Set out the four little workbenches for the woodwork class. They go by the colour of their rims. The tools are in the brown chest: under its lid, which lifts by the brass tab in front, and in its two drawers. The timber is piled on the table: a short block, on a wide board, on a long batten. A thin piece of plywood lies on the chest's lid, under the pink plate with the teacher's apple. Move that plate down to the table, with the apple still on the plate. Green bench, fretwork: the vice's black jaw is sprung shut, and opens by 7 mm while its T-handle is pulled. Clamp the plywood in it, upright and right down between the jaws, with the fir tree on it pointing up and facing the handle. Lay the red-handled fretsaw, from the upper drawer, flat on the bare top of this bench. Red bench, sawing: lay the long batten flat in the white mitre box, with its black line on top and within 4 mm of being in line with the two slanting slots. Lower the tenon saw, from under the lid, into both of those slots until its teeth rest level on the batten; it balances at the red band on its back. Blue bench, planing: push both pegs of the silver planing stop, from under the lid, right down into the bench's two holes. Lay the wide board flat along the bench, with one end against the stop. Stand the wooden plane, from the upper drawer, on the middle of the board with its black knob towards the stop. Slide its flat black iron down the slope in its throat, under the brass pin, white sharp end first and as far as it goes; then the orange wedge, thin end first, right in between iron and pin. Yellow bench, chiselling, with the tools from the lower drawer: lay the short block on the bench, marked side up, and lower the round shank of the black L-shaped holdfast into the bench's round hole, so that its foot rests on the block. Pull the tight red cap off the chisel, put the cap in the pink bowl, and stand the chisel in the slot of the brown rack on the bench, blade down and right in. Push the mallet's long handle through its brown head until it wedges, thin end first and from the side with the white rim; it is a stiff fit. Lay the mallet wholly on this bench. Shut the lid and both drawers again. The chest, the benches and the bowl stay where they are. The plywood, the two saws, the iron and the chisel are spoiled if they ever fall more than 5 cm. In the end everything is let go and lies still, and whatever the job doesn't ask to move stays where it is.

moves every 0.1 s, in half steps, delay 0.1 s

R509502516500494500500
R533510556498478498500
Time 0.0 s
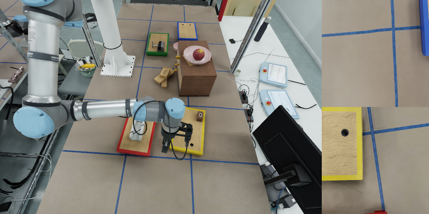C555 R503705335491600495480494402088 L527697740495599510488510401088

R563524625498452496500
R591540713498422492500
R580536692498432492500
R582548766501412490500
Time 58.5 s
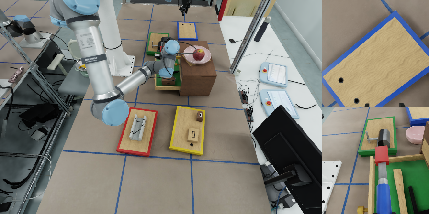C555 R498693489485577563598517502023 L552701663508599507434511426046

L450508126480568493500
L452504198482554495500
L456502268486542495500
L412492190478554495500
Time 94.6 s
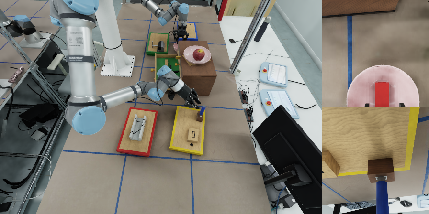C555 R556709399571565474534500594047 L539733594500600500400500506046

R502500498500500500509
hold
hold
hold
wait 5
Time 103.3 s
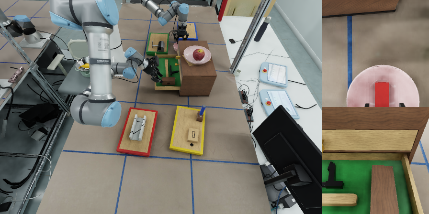C555 R499725471566575502503500400062 L539733594500600500400500506046

R512512501
R512512499
R512512499
R510510499
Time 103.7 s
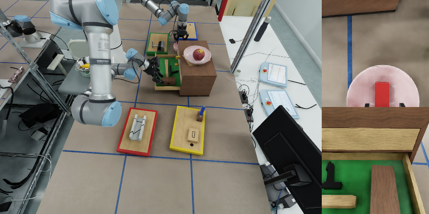C555 R501726471566575502503500400062 L539733594500600500400500506046

R510510501
R508508502
R508508502
R508506502
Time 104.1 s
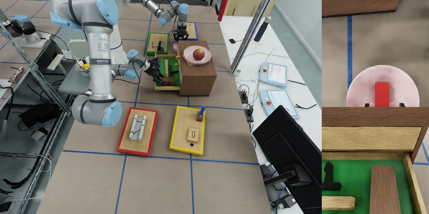C555 R502728471566575502503500400062 L539733594500600500400500506046

R506506500
R506506500
R506506500
R506506500
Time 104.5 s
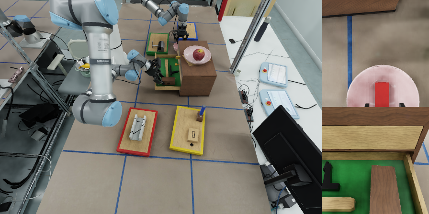C555 R503729471566575502503500400062 L539733594500600500400500506046

R506504502
R506504502
R506504502
R506506502
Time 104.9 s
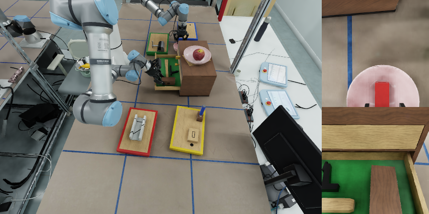C555 R503729471566575502503500400062 L539733594500600500400500506046

R506506500
R504504500
hold
hold
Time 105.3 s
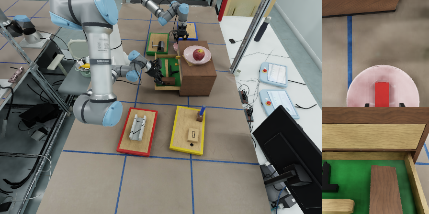C555 R504730471566575502503500400062 L539733594500600500400500506046

hold
hold
R502500502502502498460
R500500500502502498460
R500500500502502500460
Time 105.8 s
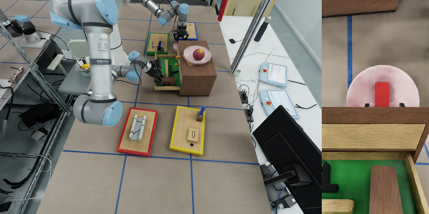C555 R504730471566575502503500400062 L539733594500600500400500506046

hold
R498500500500500500460
R498500500500500500460
R498500500498498500460
